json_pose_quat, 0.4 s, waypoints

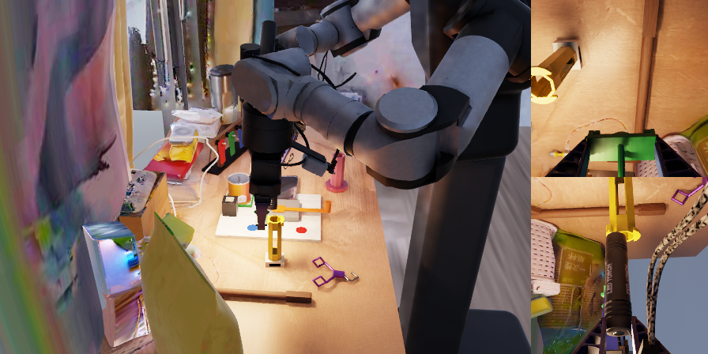R 355 123 206, 3 76 -65, -100 4 1, 20. L 368 259 168, 0 0 -100, -5 100 0, 48. Camera 296 1116 759, 7 -86 -51, -100 -7 0
{"right": {"position": [0.355, 0.123, 0.206], "rotation": [0.302, -0.627, 0.656, 0.293], "gripper": 0.020}, "left": {"position": [0.368, 0.259, 0.168], "rotation": [0.001, -0.027, 1.000, 0.001], "gripper": 0.048}}

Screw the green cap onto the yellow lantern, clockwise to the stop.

{"right": {"position": [0.346, 0.154, 0.205], "rotation": [0.295, -0.633, 0.656, 0.287], "gripper": 0.000}, "left": {"gripper": 0.005}}
